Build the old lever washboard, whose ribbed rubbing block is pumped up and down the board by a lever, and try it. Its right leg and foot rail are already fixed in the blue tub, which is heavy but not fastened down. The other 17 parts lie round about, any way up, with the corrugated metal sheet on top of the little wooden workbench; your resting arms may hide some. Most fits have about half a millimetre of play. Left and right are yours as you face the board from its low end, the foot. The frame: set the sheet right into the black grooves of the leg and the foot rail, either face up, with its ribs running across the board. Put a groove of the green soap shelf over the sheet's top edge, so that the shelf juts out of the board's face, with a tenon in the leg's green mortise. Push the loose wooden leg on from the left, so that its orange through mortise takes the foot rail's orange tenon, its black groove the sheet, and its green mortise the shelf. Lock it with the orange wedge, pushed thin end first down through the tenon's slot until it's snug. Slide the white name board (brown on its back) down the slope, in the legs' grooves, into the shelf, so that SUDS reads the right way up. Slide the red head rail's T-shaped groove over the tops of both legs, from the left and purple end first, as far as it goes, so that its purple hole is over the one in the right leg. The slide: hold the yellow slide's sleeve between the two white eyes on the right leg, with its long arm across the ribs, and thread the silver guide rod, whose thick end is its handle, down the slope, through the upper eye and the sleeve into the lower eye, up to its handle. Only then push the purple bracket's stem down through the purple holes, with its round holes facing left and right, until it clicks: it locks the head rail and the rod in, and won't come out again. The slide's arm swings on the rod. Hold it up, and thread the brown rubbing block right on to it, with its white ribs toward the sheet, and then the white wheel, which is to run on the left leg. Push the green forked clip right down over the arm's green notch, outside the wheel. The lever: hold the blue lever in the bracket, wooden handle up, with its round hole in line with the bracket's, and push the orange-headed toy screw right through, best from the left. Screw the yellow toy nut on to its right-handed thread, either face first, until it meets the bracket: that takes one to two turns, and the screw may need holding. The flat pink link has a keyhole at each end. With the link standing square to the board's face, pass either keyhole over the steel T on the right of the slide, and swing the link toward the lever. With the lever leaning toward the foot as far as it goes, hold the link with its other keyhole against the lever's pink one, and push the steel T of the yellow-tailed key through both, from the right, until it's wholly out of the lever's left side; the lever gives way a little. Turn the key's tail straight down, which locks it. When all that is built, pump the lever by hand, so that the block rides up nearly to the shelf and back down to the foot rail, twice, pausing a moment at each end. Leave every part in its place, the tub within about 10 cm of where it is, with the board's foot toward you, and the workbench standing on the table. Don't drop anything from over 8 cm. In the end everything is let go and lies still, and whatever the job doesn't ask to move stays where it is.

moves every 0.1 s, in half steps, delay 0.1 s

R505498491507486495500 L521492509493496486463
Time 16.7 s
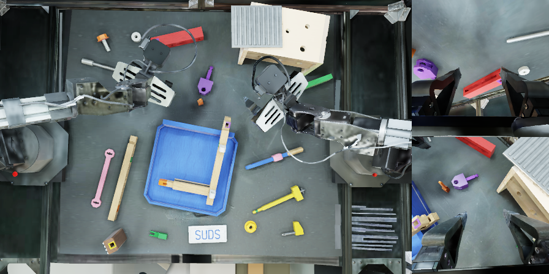C587 R533683291452574548567495574060 L469696301515590542412493547060

R509496479510470490500 L542484519486492473463
R512492473513462490500 L558474530482488462476
R510488469513460490500 L566468536481486456495
R511488468515458491500 L569464536481486456500
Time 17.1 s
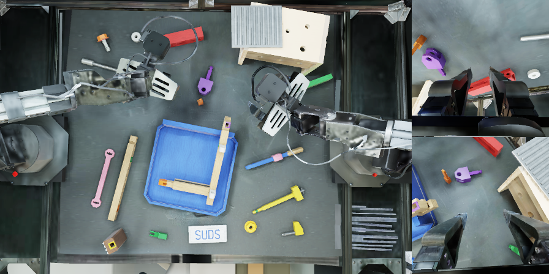C587 R535683288449574543550484585060 L476695303529590533410513542024

R511486468515458491500 L569462536481486456500
R511488468512460492500 L569462536483486455500
R509490466512460492500 L568462537481486454500
R509490466512460492500 L569460539481486454500
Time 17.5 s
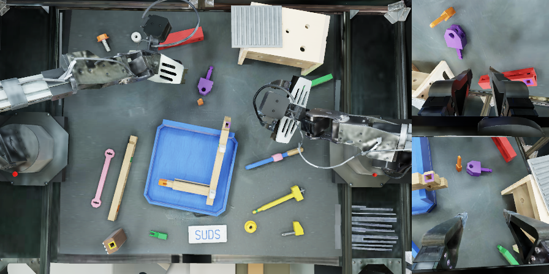C587 R538682283444575536524472593060 L486691307547584525414539532024

R509490466512460492500 L569460539480484455500
R509490466512460492500 L568458537481482456500
R509490466512460489500 L566458539481482456500
R509490466512462489500 L562458538481484456500
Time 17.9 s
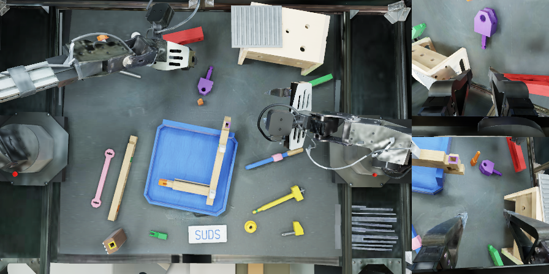C587 R540681278442576529496462593060 L497687311564574519424561521024

R512492466510462490500 L561458537481484456500
R512492466510462490500 L559456538480482458500
R512494466510462490500 L561456539480480458500
R512492466512462489500 L562456538479482457500
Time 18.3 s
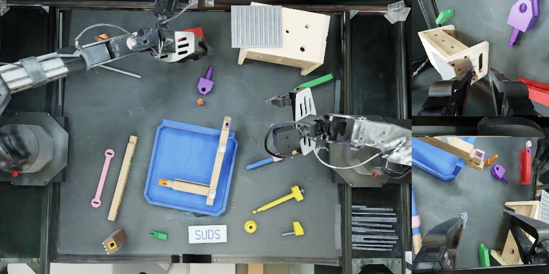C587 R542679273442578521471455585060 L507683315578560517438578508024

R512494466512460489500 L562452541478482454500
R513494465512460489500 L542460531484486469500
R514494467510462488500 L522466523492492481500
R513492465510462488500 L510474513499496492500
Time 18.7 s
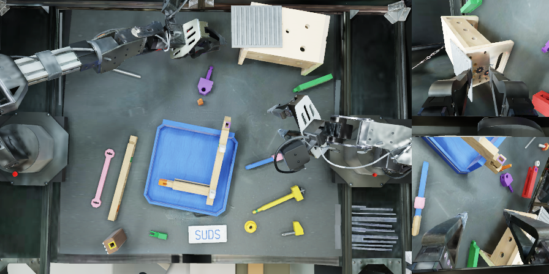C587 R545679268444582514447452570060 L514680319586548518452588495024

R512490466512460489500 L507478511502498494500
R509488466512460489500 L505478512504498495500
R507484467513460490500 L507478511504500495500
R504482467513460490500 L504482508
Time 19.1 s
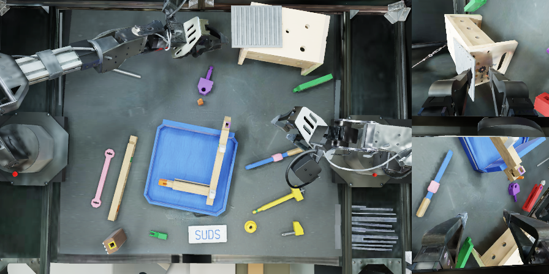C587 R549679264449586508427452550060 L515679320587546518454589495024

R504482467513458490500 L501488506
R507484467512458489500 L500492503
R507484467510460490500 L499496502
R505482468510464490500 L500494500
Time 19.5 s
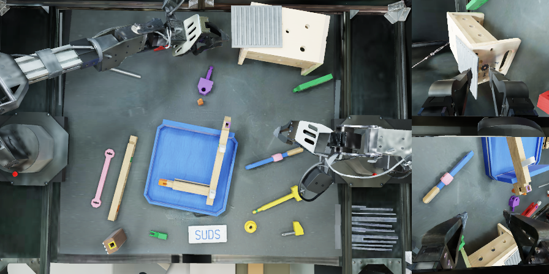C587 R551679259455589503414456525060 L515678320587546519454589495024

R503484471509468492500 L500496500
R501484477508472494500 L500496500
R497486485504482498500 L500496500
R497488487504484498500 L500496500
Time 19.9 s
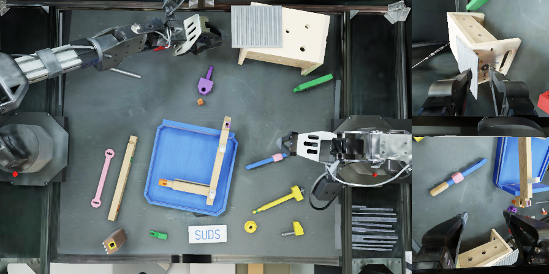C587 R553678255460592501409460507060 L515678320587546519454589496024

R498486483505482497500 L501496498
R500486482507478495500 L500496500
R498486480505478497500 L500496500
R496490486503488500500 L500496500
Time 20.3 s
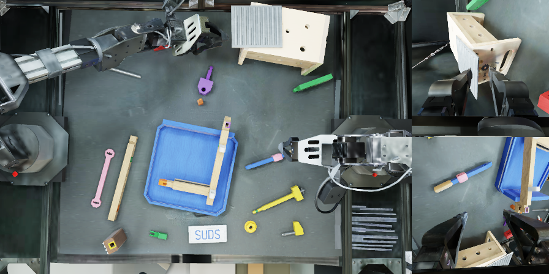C587 R554677253463593500407463495060 L515678320587546518454589496024

R494490492 L500496500
R494490495
R494490495
R494492495
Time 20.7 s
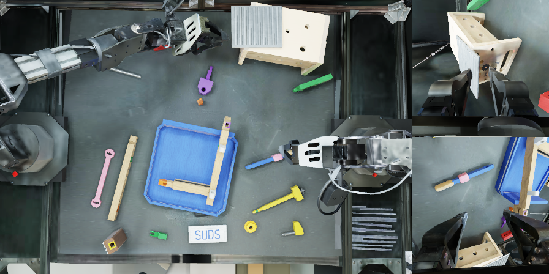C587 R554677253463593500407463493060 L515678320587545519455589496024

R494490495
R494492495
R495494496
R497496497
hold
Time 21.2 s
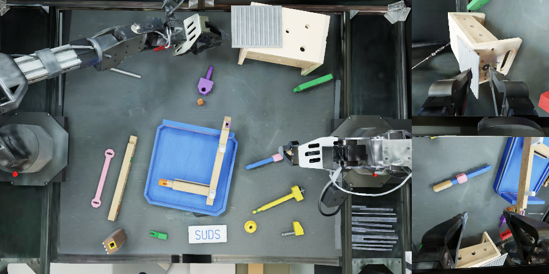C587 R553676252462592500408462493060 L515678320587545519455589496024

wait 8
L509504505503500490500
L515506507508500481500
L513516506504498483500
L510532503497496485500
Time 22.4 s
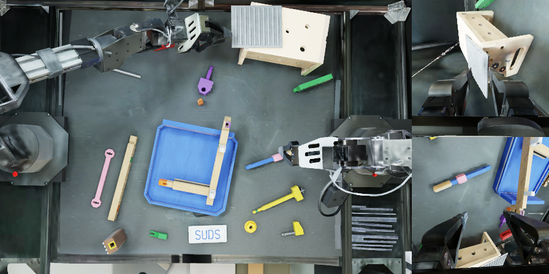C587 R553676252462592500408462493060 L518674322591535520464593503024

L509536502497498487500
L510536500497500487500
L511536499497500487500
L511536499499500489500
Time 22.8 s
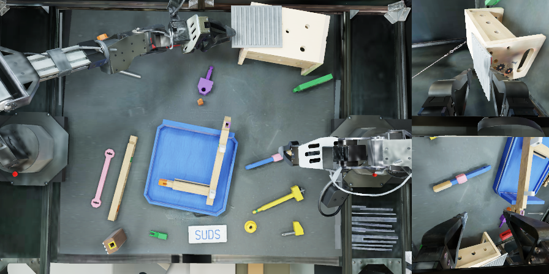C587 R553676252462592500408462493060 L520675323594525521473596504024

L504532498498500493500
L502528494
L498528496
L498528496
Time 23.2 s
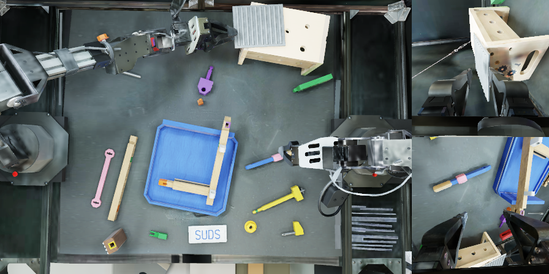C587 R553676252462592500408462493060 L521676323595521522478597504024

L498528493
L498528493
L497524495
L498514496
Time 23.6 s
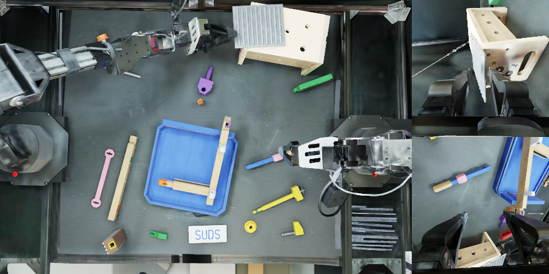C587 R553676252462592500408462493060 L521678323595522522477597503024

L500508497
L500504497
L500504497
hold
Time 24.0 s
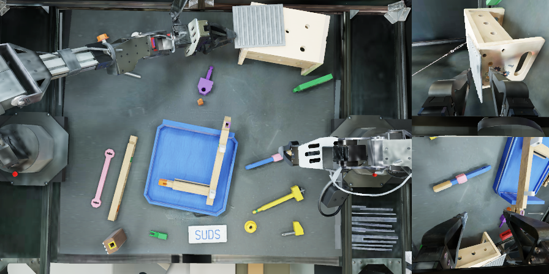C587 R553676252462592500408462493060 L521679323595523521476597503024

hold
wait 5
L500500500500500500476
L500500500500500500476
L500500500500500500489
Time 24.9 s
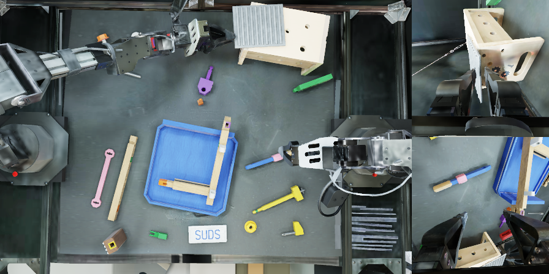C587 R553676252462592500408462493060 L521679323595523521476597503000

hold
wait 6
L500500500500500500523
L500500500500500500523
L500500500500500500517
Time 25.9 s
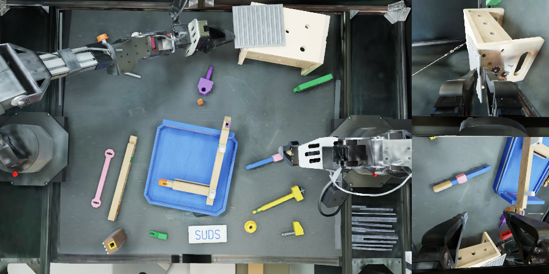C587 R553676252462592500408462493060 L521679323595523521476597503021

hold
hold
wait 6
L490498500497500510500
L483496496495500519500
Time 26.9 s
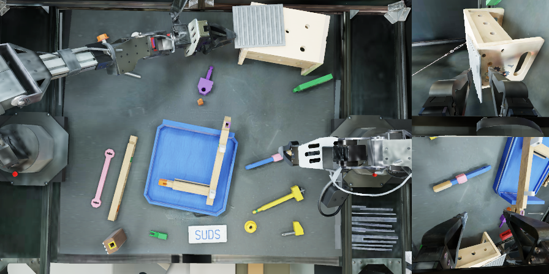C587 R553676252462592500408462493060 L520680322595525521474597502023

L480488496495498522500
L482476500497498516500
L483476499499500514500
L483476499499500514500
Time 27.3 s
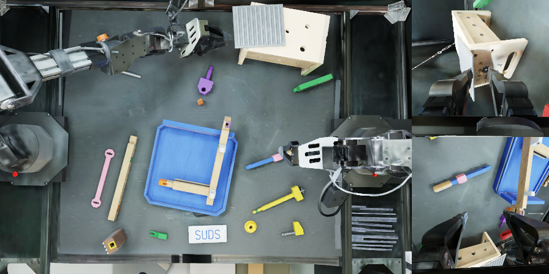C587 R553676252462592500408462493060 L517681321591538519462593497023

L483476502499498514500
L483472505500498513500
L492472506502500507500
L498470509
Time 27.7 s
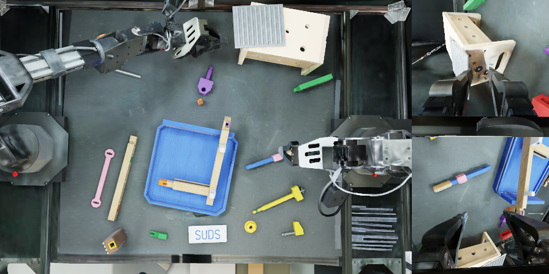C587 R553676252462592500408462493060 L514682320586547518453588494023

L501470511
L503470513504498495500
L504468511502496494500
L503468513502496494500
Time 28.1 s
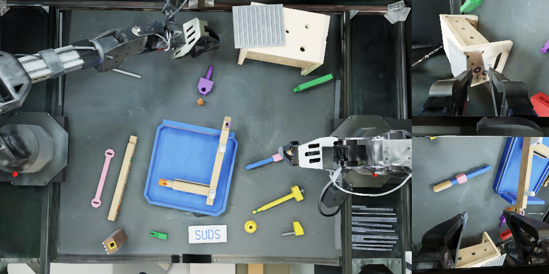C587 R553676252462592500408462493060 L514681320586547517453588495023

L501474511
L501486508
L499494507
hold
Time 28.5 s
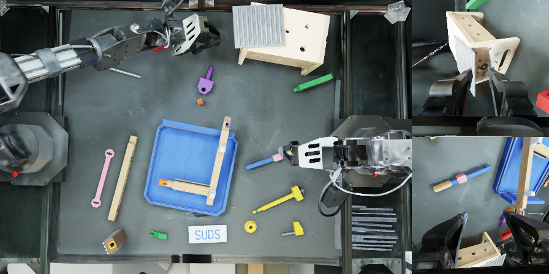C587 R553676252462592500408462493060 L514678321587546519454589495023

hold
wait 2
L479492478508512506500
L457486457515522513500
L458492460514522514500
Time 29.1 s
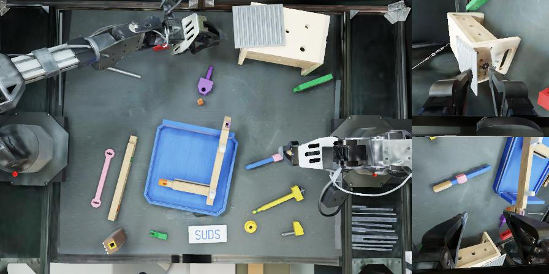C587 R553676252462592500408462493060 L512676319587547516453588501023

L451500455516524515500
L443502446516528518500
L453502456513522516500
L451502455515524517500
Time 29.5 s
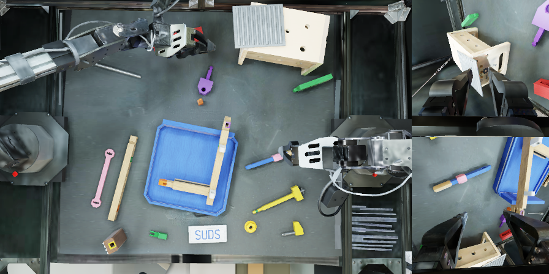C587 R553676252462592500408462493060 L504672311585552508448583517023

L444506449518526520500
L453506456513522516500
L450504454513522516500
L442506448515526520500
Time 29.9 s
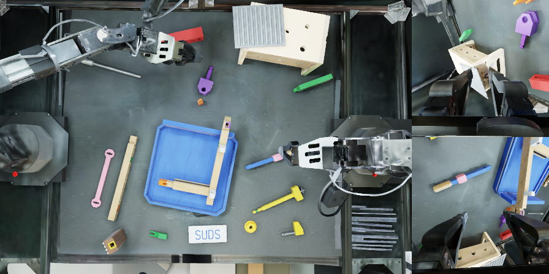C587 R553676252462592500408462493060 L497670304582558502445577533023

L452508458512522517500
L451506455513524519500
L444508449515526520500
L456508456513522516500
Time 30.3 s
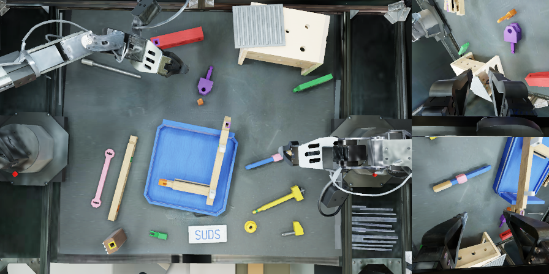C587 R553676252462592500408462493060 L488667297576565497444568548023

L454510452512524517500
L447508444515526520500
L456508449512522517500
L455510448513524519500
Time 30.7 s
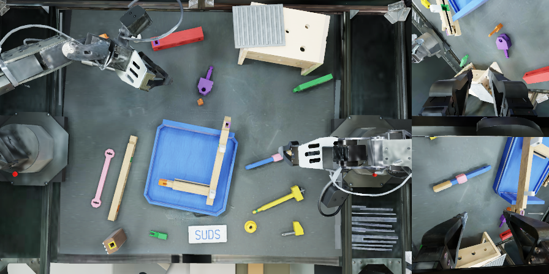C587 R553676252462592500408462493060 L480664290570571494447558562023

L447510441514528521500
L457512452510524519500
L454512449510524519500
L448510447514526521500
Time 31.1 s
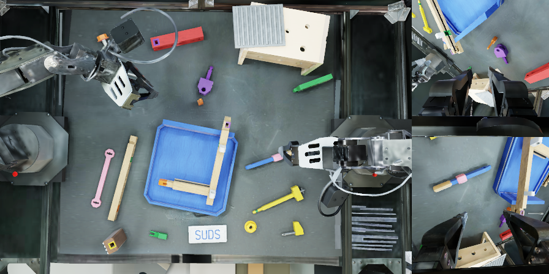C587 R553676252462592500408462493060 L472662283563577492452547574023

L457512452510522519500
L455510450510524519500
L449510445514528521500
L459512456510522519500
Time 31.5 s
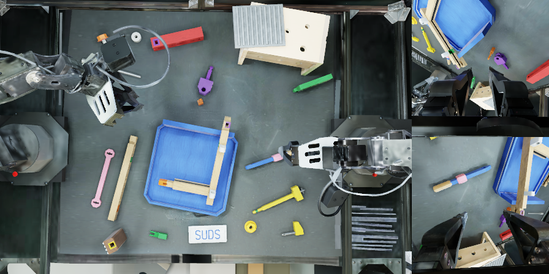C587 R553676252462592500408462493060 L463659275555583491460535585023

L457512452512524520500
L449510448514528521500
L457512455510522519500
L456512453512524520500
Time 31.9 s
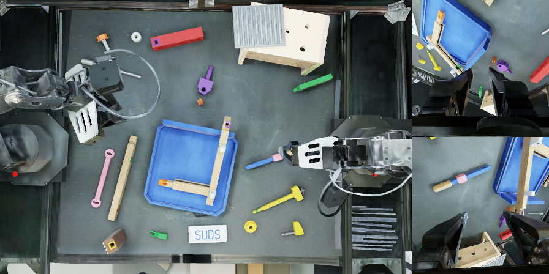C587 R553676252462592500408462493060 L455656267547588492471524593023

L448510450515526523500
L459512456512522520500
L460512454512524520500
L460510460512522520500
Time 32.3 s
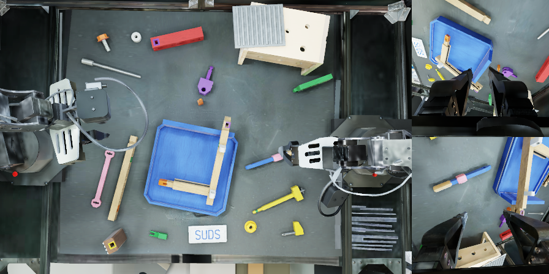C587 R553676252462592500408462493060 L447655261539592495482514597023

L460508460512522520500
L477510474507514514500
L484510479507512514500
L487506481505510512500
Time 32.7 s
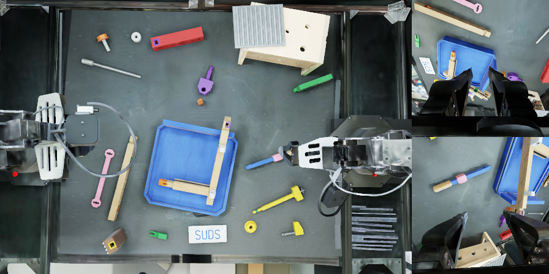C587 R553676252462592500408462493060 L441654256533594497491507599023

L488506477505512512500
L490506481507510511500
L493510484505510509500
L494508485505508509500
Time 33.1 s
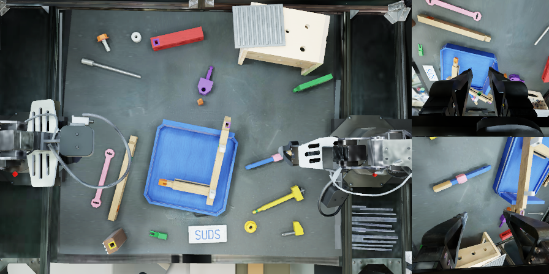C587 R553676252462592500408462493060 L438653253529596498497503600023

L493510486504508511500
L494510485504508511500
L497510487504506508500
L502510491502504507500
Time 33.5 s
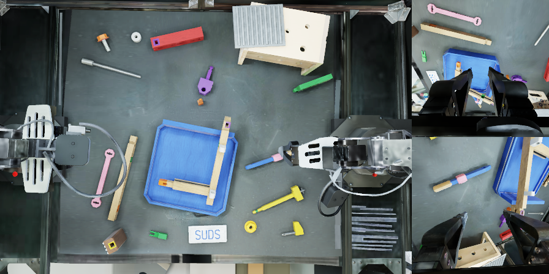C587 R553676252462592500408462493060 L436652251527596499501500600023

L505512494502502507500
L507514495501500506500
L508514496501500506500
L508514496499500507500
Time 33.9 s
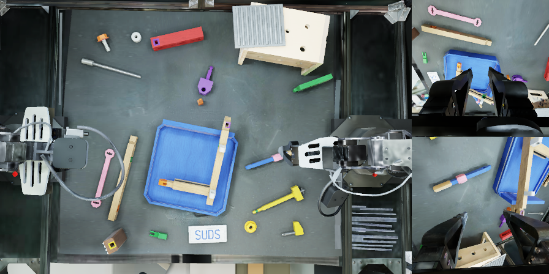C587 R553676252462592500408462493060 L435652251527596500501500600023

L508514496499500507500
L507512498
L503506497
L503504497
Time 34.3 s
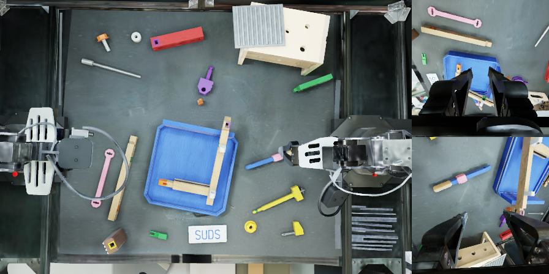C587 R553676252462592500408462493060 L436653250525597500501500600023

hold
hold
hold
hold
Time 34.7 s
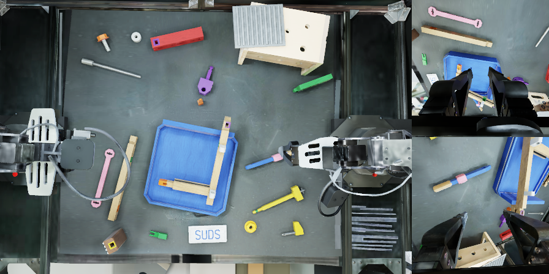C587 R553676252462592500408462493060 L436653250525597500501500600023

L520508519491492492500
L542516540481482482500
L556522558475472477500
L559526561471470476500
L558528555471472476500
